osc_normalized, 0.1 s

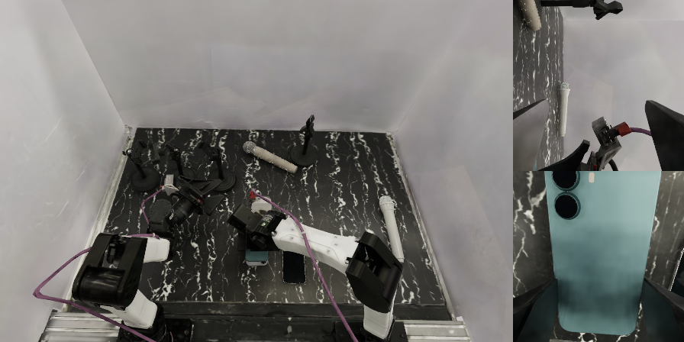R 242 23 68, 41 6 -91, 4 -100 -5, 71. L 373 148 177, 81 -59 1, -1 0 100, 90. Camera -82 36 943, 57 -1 -82, 1 -100 2

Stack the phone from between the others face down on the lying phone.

[-0.001, 0.001, -0.021, 0.000, 0.000, 0.000, 0.33, 0.000, 0.000, 0.000, 0.000, 0.000, 0.000, -1.00]
